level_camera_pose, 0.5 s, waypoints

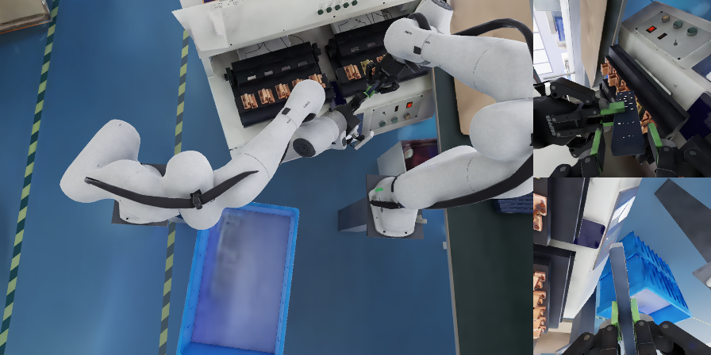R 370 1094 537, -31 90 -31, 71 0 -71, 15. L 330 1076 495, 64 44 63, -31 90 -31, 54. Camera 1258, 1 98 20, 100 -1 0
R593773384469590469571500429015 L583769374564544563469590469054

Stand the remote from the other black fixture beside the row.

R616772379476591467588506453000 L576764367564544563469590469056
